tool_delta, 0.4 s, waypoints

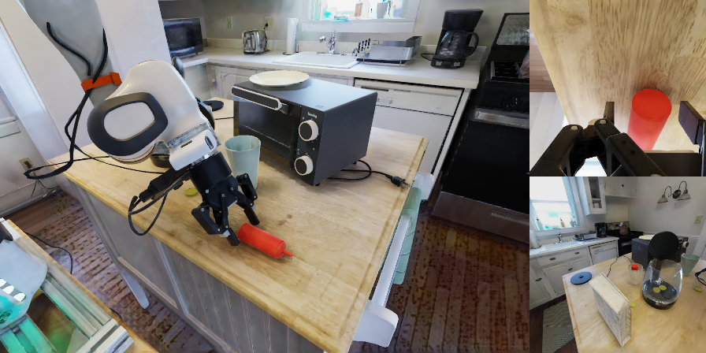R -56 375 373, 43 85 -30, 56 1 83, 63. Camera 399, -2 55 83, 100 4 0

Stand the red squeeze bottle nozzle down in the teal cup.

R499504502499499501501
